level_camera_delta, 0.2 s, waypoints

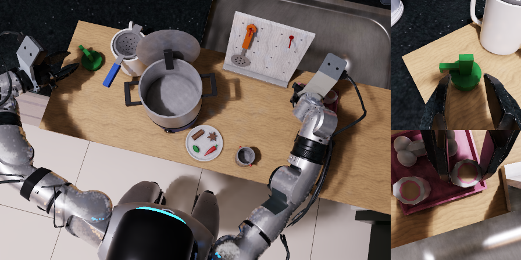R 287 811 310, 30 78 55, -87 -1 49, 32. L -307 763 374, 69 37 62, 67 -1 -74, 36. Camera 848, 0 97 25, 100 0 0

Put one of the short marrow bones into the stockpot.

R501498500500500499468 L503496501501501498501
